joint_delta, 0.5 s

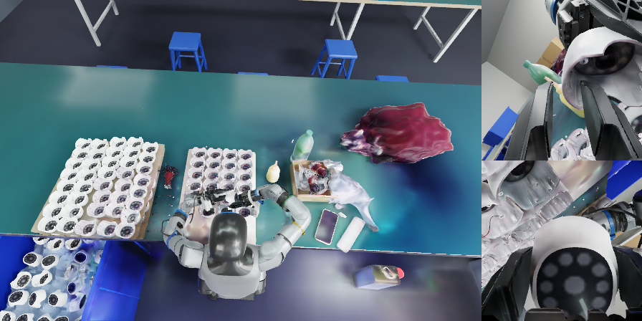R joints -85 -58 77 2 -77 -39 -36, 260 6 130, -10 84 -54, -78 27 56, 61. L joints -39 45 -36 29 -24 -65 -40, 290 37 158, 16 -97 20, -57 -26 -78, 21. Camera -192 -15 1181, 54 0 -84, 3 -100 3

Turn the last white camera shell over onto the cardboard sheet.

R500500500498498499499493 L498492504495515506512479
